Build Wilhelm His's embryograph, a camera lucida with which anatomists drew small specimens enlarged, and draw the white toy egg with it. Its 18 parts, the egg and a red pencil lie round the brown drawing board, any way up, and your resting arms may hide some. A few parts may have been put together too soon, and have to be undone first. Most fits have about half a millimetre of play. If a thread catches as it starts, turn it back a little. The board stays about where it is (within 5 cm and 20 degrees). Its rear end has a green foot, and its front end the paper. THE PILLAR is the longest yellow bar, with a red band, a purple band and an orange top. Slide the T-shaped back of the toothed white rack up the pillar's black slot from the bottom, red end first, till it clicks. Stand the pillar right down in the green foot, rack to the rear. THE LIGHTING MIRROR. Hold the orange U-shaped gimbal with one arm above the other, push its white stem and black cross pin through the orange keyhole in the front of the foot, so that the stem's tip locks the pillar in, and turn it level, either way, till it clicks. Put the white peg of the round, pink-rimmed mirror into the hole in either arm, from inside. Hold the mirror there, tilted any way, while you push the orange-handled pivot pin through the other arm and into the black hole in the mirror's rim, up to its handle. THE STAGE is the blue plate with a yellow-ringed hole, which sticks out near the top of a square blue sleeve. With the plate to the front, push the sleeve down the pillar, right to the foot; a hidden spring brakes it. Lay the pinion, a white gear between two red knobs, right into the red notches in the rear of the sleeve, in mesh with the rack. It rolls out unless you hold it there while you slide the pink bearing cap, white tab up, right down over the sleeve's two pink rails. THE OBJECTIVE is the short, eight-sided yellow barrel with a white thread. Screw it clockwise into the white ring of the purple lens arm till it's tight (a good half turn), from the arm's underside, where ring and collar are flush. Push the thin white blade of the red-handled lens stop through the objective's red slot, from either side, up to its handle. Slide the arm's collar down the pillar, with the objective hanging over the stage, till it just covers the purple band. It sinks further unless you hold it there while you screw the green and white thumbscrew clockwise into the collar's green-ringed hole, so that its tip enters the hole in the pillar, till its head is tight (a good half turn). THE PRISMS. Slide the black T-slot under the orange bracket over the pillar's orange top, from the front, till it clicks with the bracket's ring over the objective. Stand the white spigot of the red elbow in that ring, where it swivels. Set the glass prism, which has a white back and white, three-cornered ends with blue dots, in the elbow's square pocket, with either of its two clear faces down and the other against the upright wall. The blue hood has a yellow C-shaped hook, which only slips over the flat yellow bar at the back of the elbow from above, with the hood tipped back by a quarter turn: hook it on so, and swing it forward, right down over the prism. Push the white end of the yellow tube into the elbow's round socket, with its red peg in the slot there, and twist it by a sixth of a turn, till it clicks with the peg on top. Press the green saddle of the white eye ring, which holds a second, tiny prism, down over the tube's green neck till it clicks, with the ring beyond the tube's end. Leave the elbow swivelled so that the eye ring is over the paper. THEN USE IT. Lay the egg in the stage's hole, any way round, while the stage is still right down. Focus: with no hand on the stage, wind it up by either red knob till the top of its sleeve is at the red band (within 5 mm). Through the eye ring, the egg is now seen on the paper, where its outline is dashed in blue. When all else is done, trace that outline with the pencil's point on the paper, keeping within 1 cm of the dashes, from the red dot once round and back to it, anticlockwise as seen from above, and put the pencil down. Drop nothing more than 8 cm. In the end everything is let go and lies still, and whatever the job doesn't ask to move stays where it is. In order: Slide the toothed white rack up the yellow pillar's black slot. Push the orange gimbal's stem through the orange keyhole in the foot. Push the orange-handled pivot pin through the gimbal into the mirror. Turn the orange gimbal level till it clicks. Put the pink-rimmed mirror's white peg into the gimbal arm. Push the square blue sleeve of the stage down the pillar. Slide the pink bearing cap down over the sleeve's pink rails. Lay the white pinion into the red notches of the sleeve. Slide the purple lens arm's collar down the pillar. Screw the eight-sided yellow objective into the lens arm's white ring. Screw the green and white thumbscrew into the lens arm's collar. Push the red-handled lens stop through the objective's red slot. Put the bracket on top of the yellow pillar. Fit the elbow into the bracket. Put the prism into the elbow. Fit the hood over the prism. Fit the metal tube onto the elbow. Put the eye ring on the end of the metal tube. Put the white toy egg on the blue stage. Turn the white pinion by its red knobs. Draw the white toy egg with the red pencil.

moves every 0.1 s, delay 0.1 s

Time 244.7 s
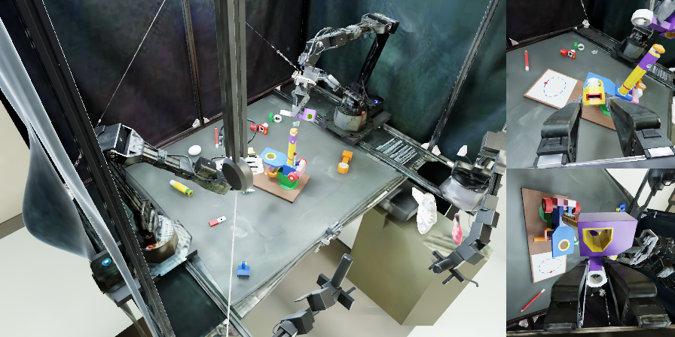C545 R532680495476577441478436426017 L498699471532531590593472477029

R477469464487494504490 L524459488510512492490
R483477476491497503490 L518470492507508494490
R484481476491498503490 L517470490507508494490
R484483472491497504490 L517468489508508493490
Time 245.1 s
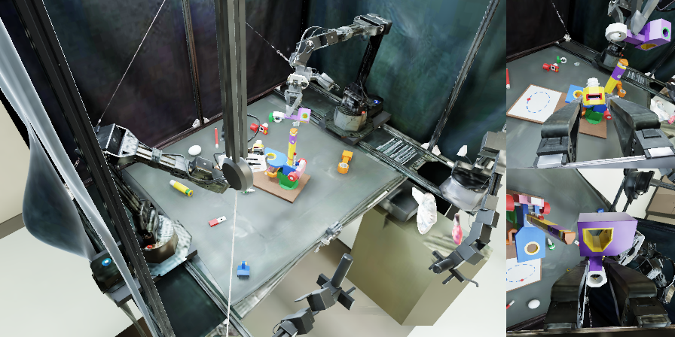C545 R526674485479570431485428432017 L503689468543520588588470464029

R484483471491497504490 L517467488508509493490
R488484473492497503490 L515469490507508494490
R492485480494498502490 L511476493505506495490
R495490484496499502490 L509483494503504496490
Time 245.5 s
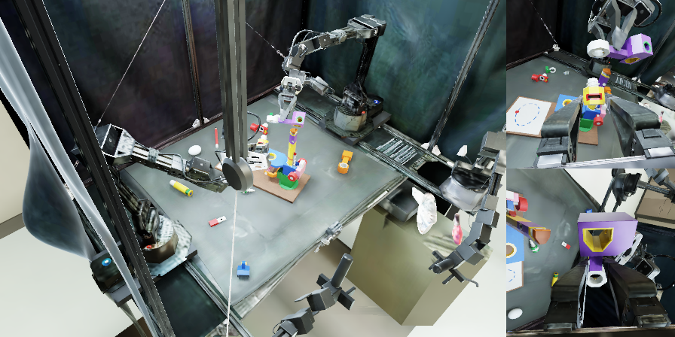C545 R521672477480565426489424436017 L507682466550511586584469455029

R497494486497499502490 L508487495502503497490
R497495486497499502490 L507489496501502497490
R497494488497500501490 L506489496501502497490
R497494489497500501490 L506490496501502497490
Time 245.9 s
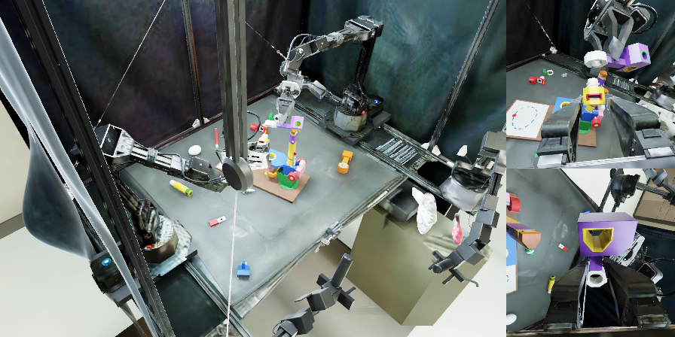C545 R520674474481564426490423437017 L507681465551510585583469454029

R498494489496500501490 L506490496501502497490
R498493489496500502490 L504492498
R498493490497500502490 L502495499
R499492492 L501497499
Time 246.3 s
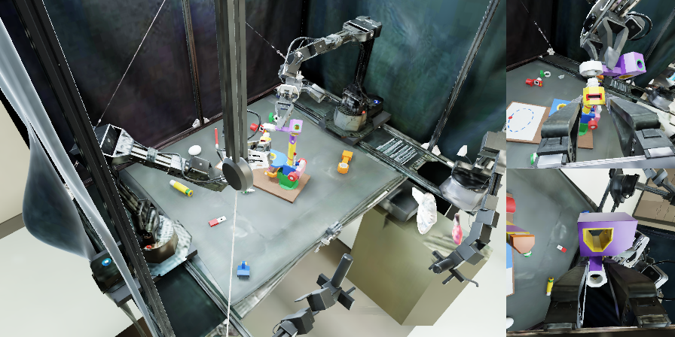C545 R519676471481564425490423437017 L508679465552508585582468453029

R500491494 L501498499
R500488496497501502490
R499489496497501501490
R500489496497500501490
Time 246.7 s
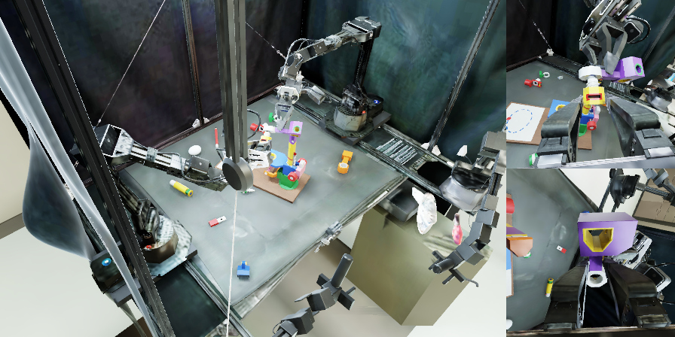C545 R519676470482564425490423437017 L509678464553508585581467452029

R500488496497500502490
R500491497
R500493498
R500494499
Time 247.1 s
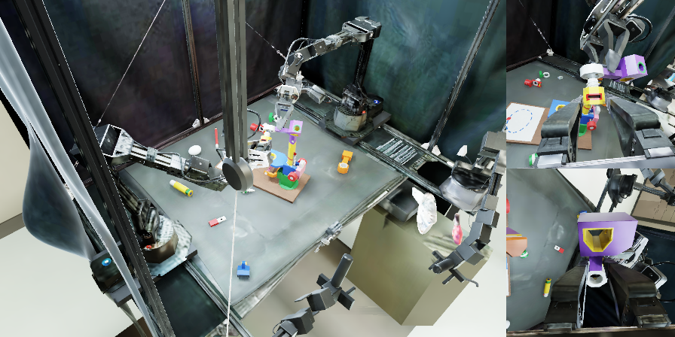C545 R519675470481562424491422438017 L509678464553508585581467452029

R500496500
hold
R501498501
R501498501
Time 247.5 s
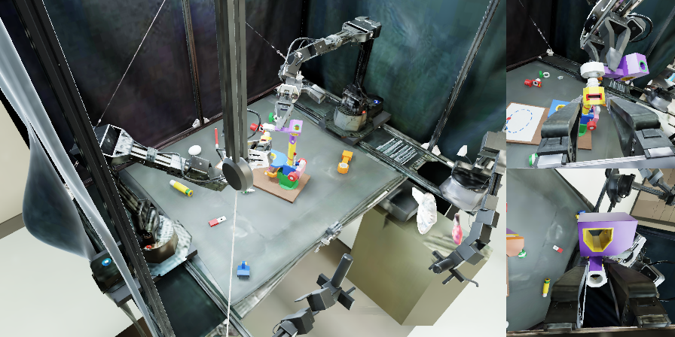C545 R519674469481562424491421439017 L509678464553508585581467452029

hold
hold
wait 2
L501499502499499500490
L502499505
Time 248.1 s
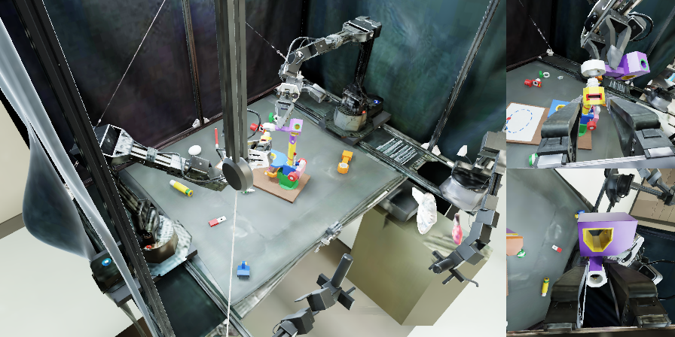C545 R519673470480561423491421439017 L509678464553508585581467452029

L502499507
L502500507
L500499508
L500498507
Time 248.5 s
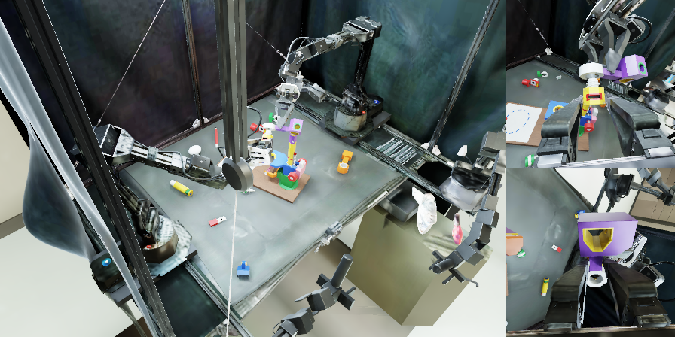C545 R519673470480561423491421439017 L510677465553508584581465453029

L499498507
L499499507
L499499508
L499498508
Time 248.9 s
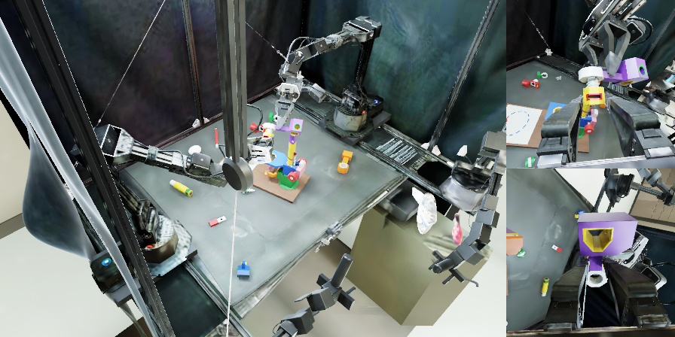C545 R519673470480561423491421439017 L510676466553508584581465453029

L498498507
L498497507
L498498506
L498499505
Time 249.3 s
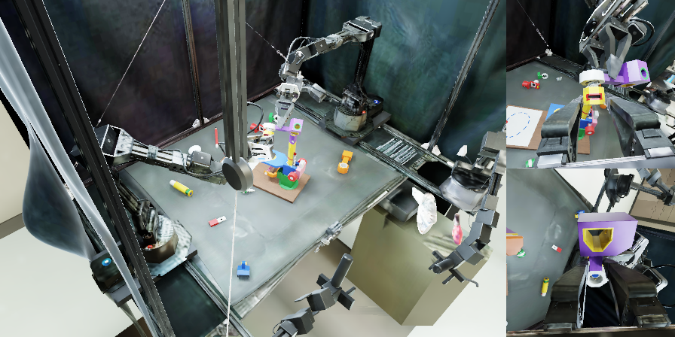C545 R519673470480561423491421439017 L510676467553509584581466453029

L498499504
L497499504
L497499503
L497499503
L498500503
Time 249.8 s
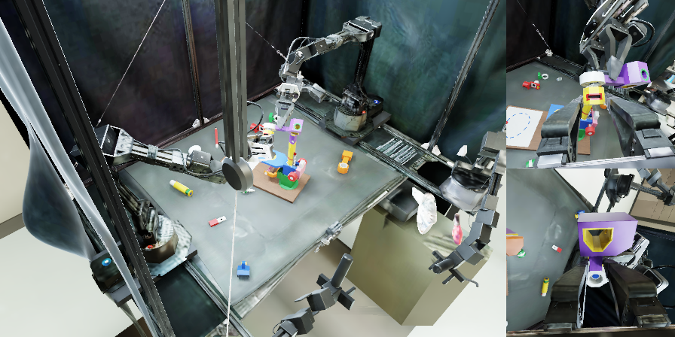C545 R519673470480561423491421439017 L510676468553509584581466452029

L498500503
L498500503
L498500502
hold
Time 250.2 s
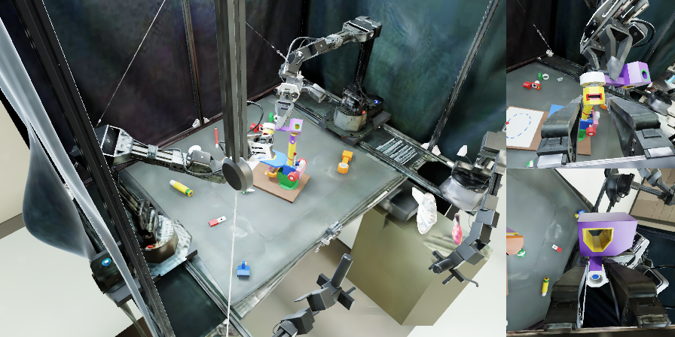C545 R519673470480561424491421439017 L510675468553509585581466453029

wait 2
R502500495498505493490
R505500491496510487490
R505498490495512484490
R504498491496511483490
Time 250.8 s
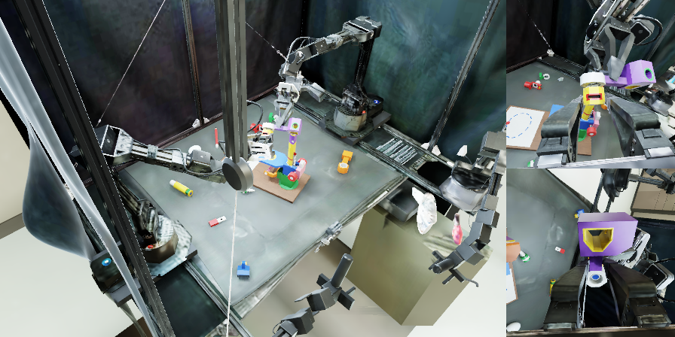C545 R518673469478560423478420444017 L510676468552509585582466453029

R503498491496511482490
R502498491496511482490
R502498491496511482490
R502498491496511482490
